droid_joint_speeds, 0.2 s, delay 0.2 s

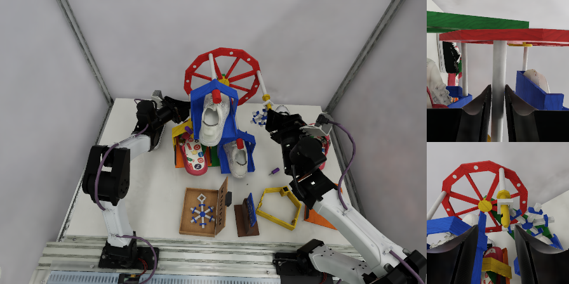R joints 31 62 53 16 31 42, 362 -162 375, 99 1 10, 8 -71 -70, 45. L joints -7 112 70 41 39 -93, 510 117 250, 71 -71 1, 3 5 100, 14. Camera -127 33 931, 57 0 -82, 3 -100 3

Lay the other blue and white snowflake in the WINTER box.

[-0.10, 0.18, -0.02, 0.20, -0.11, 0.00, 0.47, 0.00, 0.00, 0.00, 0.00, 0.00, 0.00, 1.00]
